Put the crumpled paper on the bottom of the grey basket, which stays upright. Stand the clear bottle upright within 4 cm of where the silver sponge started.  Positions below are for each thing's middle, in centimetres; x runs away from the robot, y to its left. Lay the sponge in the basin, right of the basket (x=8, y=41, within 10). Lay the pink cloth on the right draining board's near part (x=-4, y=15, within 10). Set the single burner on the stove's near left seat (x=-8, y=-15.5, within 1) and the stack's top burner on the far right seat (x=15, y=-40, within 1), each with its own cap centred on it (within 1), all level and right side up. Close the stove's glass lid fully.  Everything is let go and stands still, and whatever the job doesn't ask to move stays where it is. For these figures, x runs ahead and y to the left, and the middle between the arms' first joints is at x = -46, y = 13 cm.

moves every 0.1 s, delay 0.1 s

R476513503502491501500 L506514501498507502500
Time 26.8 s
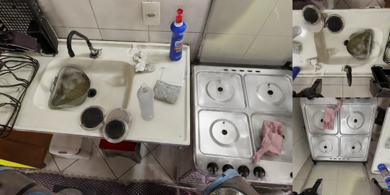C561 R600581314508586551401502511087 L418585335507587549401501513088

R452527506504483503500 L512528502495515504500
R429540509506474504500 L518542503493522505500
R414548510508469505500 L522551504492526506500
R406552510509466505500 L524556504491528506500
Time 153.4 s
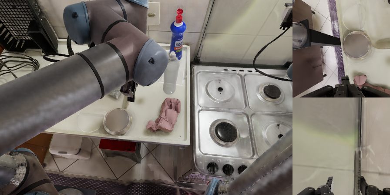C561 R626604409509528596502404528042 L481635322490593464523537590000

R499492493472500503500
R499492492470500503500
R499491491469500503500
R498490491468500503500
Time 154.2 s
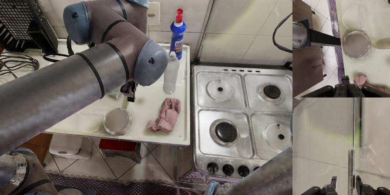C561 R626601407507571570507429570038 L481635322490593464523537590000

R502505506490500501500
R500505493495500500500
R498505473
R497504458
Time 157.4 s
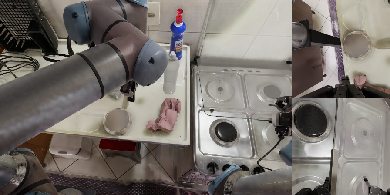C561 R617675325501586551503449586060 L481635322490593464523537590000

R500500499
R500501499
R500502498
R500502498
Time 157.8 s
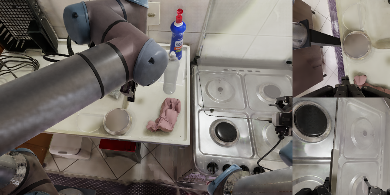C561 R617675325501586551503449586060 L481635322490593464523537590000

R500502498
R500502498
R500502498
R500503498
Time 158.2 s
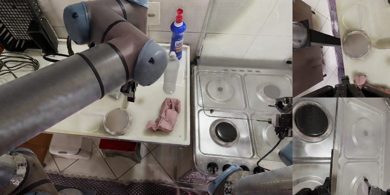C561 R617676324501586551503449586060 L481635322490593464523537590000

R500502499
hold
hold
hold
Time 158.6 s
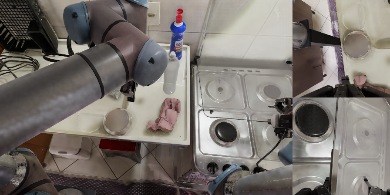C561 R617677324501586551503449586060 L481635322490593464523537590000

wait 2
R500498500
R500498500
R500498500
R500498500
R500498500
R498503499
R497508499
R497515498501499499500
R496520497
R496525497
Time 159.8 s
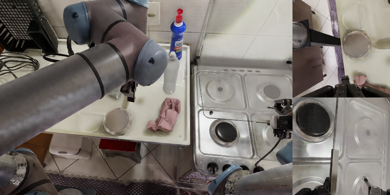C561 R617680323501586551503449586061 L481635322490593464523537590000

R496528497500499500500
R497529497
R497530498
R500500500500500500500
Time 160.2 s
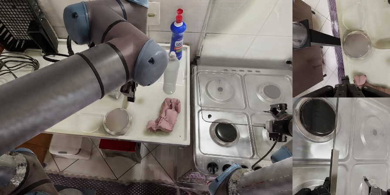C561 R617687322501587550502450587061 L481635322490593464523537590000

R500500500
R501495496
R503498492
R503501491
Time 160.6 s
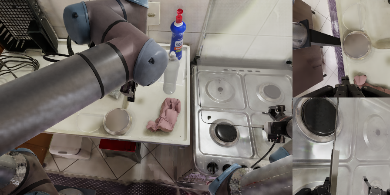C561 R617688322501587550502450587060 L481635322490593464523537590000

R502502492
R501502494
R500502496
R500502497
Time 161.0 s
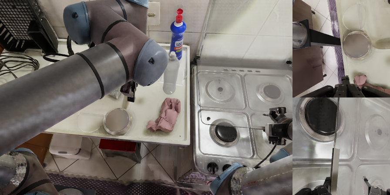C561 R617689320501587550502450587060 L481635322490593464523537590000

R500501498
hold
hold
hold
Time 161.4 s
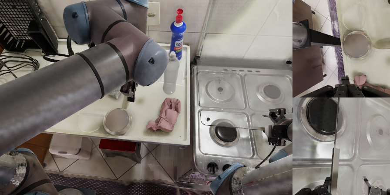C561 R617690319501587550502450587060 L481635322490593464523537590000

hold
hold
hold
hold
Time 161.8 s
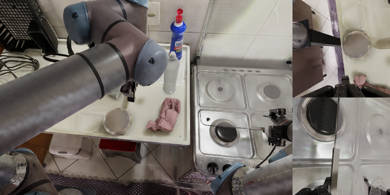C561 R617689319501586550502450586060 L481635322490593464523537590000

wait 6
R500503500
R500507499
R500512498
R500515498
R500517498
